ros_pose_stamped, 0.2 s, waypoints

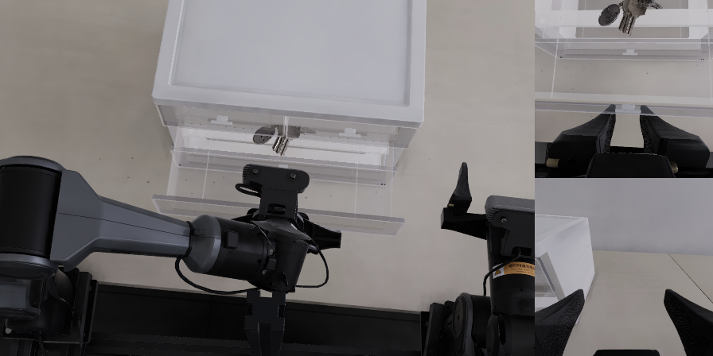R 180 -305 193, 97 -4 -25, -3 -100 6, 99. L 115 -17 111, 42 2 -91, 0 -100 -3, 28. Camera -131 -27 978, 34 3 -94, 9 -100 0
right_pose: {position: {x: 0.1802, y: -0.3052, z: 0.1928}, orientation: {x: 0.789, y: 0.007, z: 0.613, w: 0.033}}
right_gripper: {position: 0.0992}
left_pose: {position: {x: 0.1155, y: -0.0168, z: 0.1108}, orientation: {x: -0.977, y: 0.004, z: -0.214, w: 0.013}}
left_gripper: {position: 0.0283}

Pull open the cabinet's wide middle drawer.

left_pose: {position: {x: 0.0776, y: -0.0130, z: 0.1065}, orientation: {x: -0.986, y: 0.010, z: -0.165, w: 0.021}}
left_gripper: {position: 0.0169}
